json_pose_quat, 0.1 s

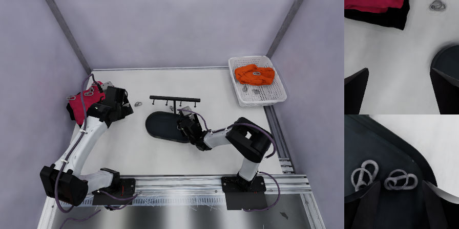R 315 -67 27, 84 14 -52, 29 -93 22, 55. L 289 275 205, 64 26 -72, 42 -91 5, 84. Camera -177 13 955, 52 1 -86, -1 -100 -2
{"right": {"position": [0.315, -0.067, 0.027], "rotation": [0.022, 0.851, 0.185, 0.491], "gripper": 0.055}, "left": {"position": [0.289, 0.275, 0.205], "rotation": [0.059, -0.905, -0.208, -0.367], "gripper": 0.084}}

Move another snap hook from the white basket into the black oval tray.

{"right": {"rotation": [0.020, 0.851, 0.189, 0.490], "gripper": 0.056}}
